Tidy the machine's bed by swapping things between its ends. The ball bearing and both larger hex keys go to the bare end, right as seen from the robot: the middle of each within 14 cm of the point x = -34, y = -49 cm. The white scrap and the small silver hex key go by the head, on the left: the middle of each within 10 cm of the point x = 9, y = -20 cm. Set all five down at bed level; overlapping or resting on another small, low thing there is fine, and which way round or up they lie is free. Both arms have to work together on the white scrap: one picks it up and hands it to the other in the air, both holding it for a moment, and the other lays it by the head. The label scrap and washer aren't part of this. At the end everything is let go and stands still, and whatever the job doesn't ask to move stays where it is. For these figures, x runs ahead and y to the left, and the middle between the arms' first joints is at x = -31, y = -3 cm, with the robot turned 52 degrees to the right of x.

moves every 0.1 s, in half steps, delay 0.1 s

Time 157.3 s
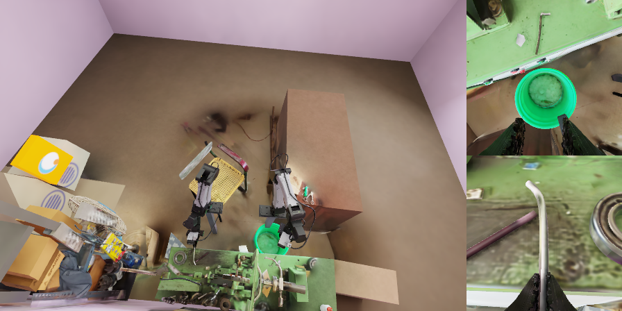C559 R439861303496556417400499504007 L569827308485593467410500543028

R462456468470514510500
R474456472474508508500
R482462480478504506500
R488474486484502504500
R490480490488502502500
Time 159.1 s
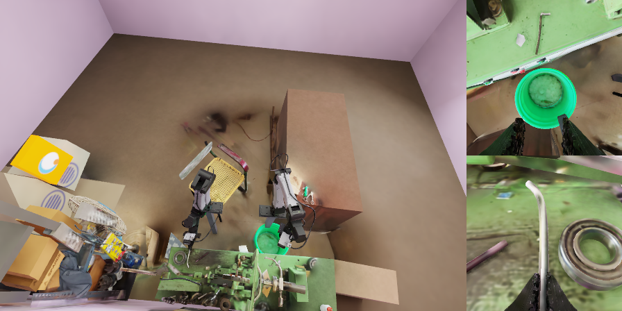C559 R433857299487545412401495512007 L569827308485593467410500543028

R502504502
R502504502
R502504502
R500514490508498498500
R500526480514496494500
R500538472518496492500
R500542468518496492500
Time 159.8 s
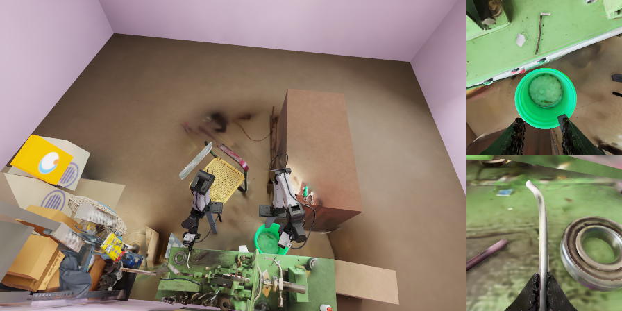C559 R433859298488548413401497512007 L569827308485593467410500543028

R502536474516496494500
R504526478512496496500
R502514482506496498500
R502516488506498498500
R504514492506498498514
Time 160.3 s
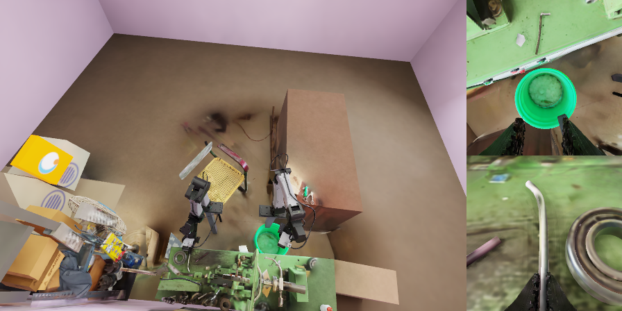C559 R433864294491555417401499510007 L569827308485593467410500543028

R502508492504498500512
R502504490502498500507
R504506492
R504506494
R504506494
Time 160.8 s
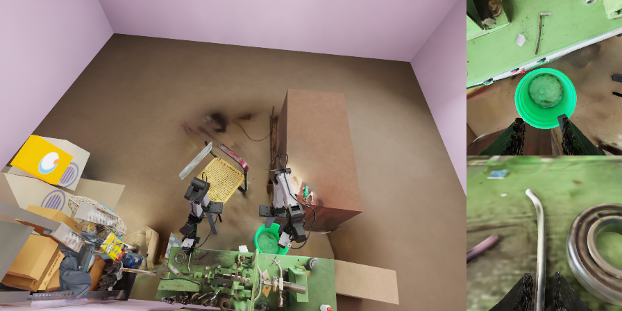C559 R433865294492556418400500510018 L569827308485593467410500543028

R502506496
R502506498
R500504500
hold
hold
